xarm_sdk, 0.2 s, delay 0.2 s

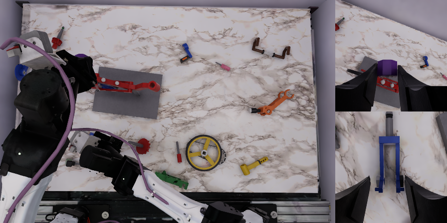R 244 215 58, 31 61 -73, 89 -46 -2, 56. L 468 202 321, 90 6 -43, 20 -93 30, 28. Camera 301 0 853, 8 -1 -100, 0 -100 1
right.set_servo_cartesian([244.2, 215.1, 58.1, -178.6, -43.0, 61.4])
right.set_gripper_position(540)
left.set_servo_cartesian([467.5, 201.6, 321.4, 145.3, -58.7, 42.6])
left.set_gripper_position(268)

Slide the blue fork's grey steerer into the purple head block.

right.set_servo_cartesian([249.7, 222.3, 49.9, -178.5, -42.7, 61.4])
right.set_gripper_position(543)
left.set_servo_cartesian([467.4, 201.6, 321.3, 145.5, -58.6, 42.5])
left.set_gripper_position(0)
